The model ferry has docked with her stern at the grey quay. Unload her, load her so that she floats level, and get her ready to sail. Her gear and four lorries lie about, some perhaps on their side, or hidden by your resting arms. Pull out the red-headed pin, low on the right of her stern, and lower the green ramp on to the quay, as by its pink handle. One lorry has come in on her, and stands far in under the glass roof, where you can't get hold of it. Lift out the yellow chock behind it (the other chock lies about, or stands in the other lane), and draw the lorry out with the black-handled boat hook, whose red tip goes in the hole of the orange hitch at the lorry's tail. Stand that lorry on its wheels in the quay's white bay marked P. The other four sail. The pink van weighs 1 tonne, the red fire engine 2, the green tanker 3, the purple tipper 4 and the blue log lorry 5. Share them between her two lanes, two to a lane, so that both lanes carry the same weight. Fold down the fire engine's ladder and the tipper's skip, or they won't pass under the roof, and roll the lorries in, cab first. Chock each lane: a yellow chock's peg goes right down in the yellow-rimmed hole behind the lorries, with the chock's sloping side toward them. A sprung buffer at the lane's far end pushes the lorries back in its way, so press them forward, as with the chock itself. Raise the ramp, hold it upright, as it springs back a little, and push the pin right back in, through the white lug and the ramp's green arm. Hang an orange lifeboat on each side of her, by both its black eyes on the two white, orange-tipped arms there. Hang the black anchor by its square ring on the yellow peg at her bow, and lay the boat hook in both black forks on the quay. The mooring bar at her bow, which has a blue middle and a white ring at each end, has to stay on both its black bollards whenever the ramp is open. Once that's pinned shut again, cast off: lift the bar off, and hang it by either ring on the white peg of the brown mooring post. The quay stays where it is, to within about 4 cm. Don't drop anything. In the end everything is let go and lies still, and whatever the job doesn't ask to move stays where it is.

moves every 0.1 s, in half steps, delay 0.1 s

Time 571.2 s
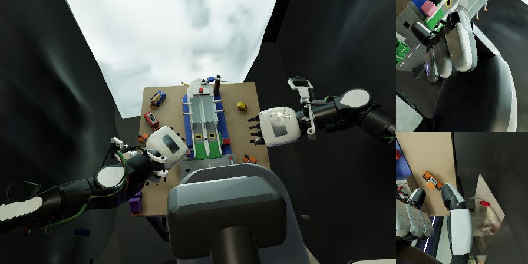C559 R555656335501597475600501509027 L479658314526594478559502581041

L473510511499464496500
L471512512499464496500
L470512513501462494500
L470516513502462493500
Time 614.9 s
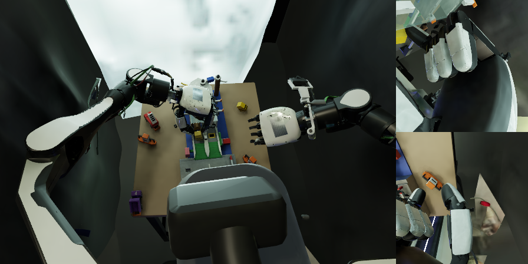C559 R555656335501597475600501509028 L503666347515566427599490511018

hold
hold
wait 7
L500502503
L499506506
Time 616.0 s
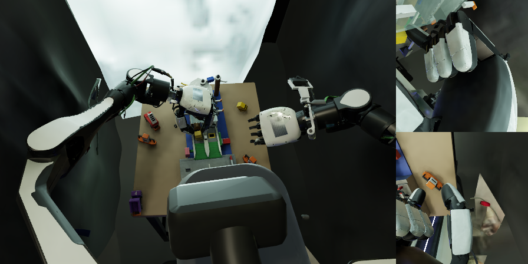C559 R555656335501597475600501509028 L503667347515566427599490512018

L500508507
L499510508
L496506508
L492506509
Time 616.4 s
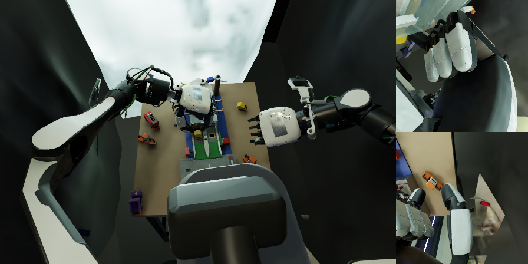C559 R555656335501597475600501509028 L503668349516566426599490512018

L489506508
L487506510
L490508510
L493510508
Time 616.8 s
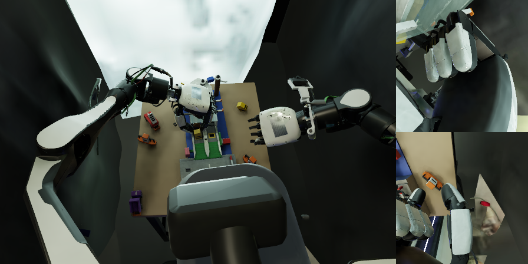C559 R555656335501597475600501509028 L503668350516565426599489511018

L497510502509500508490
L500512500514498515490
L500512500519498518490
L502510499519498518490
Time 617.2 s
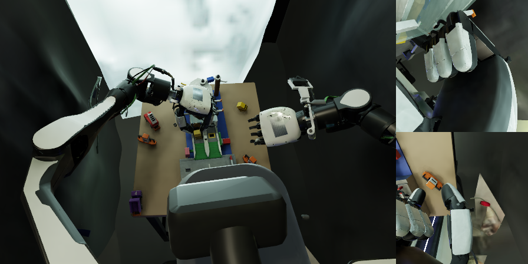C559 R555656335501597475600501509028 L503669349512569429599493511018

L503508498519498518490
L503508498519498518490
L502506499514500512490
L498506501508500507490
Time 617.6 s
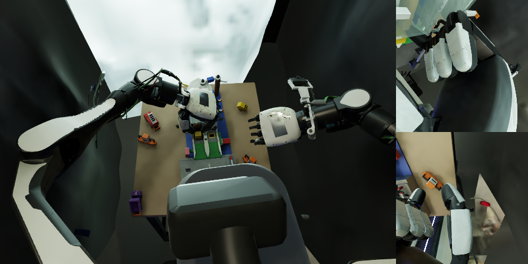C559 R555656335501597475600501509028 L504669348505577437599503512018

L498508501
L498508501
L497508502
L497508502
L498506501
L498506501
L498504501503502500514
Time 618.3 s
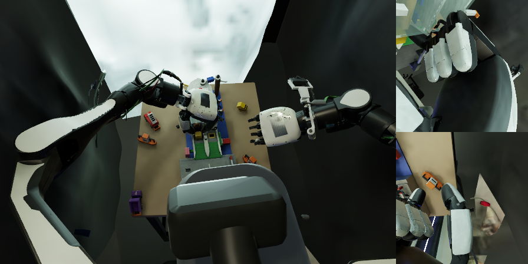C559 R555656335501597475600501509028 L504669348505578437599504512018

L500502503501502502513
L498474507501500502510
L495444506497500500506
L480442483504502495524
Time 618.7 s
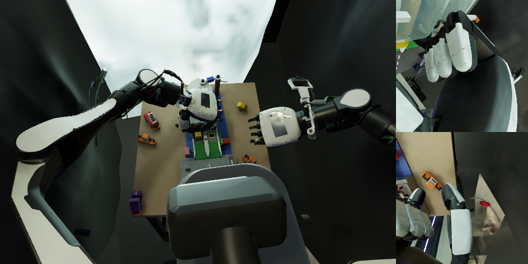C559 R555656335501597475600501509028 L503669350502579439599507512021

L458458461510500493523
L442474446506500495518
L435484441506498495511
L435488441506498495508
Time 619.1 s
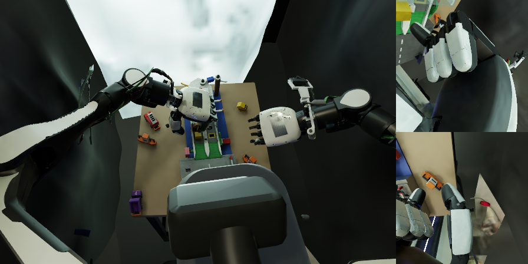C559 R555656335501597475600501509028 L497662345504583444599503511038

L433492435505498496506
L452494453503498498505
L452496453503496498500
L449496449506498495500
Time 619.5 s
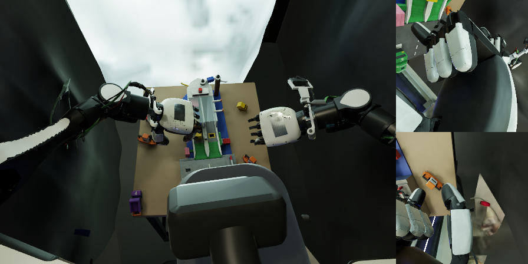C559 R555656335501597475600501509028 L486661336506587451599500513041

L440498435505498496500
L452498453
L452498453502498499500
L450498447506498495500
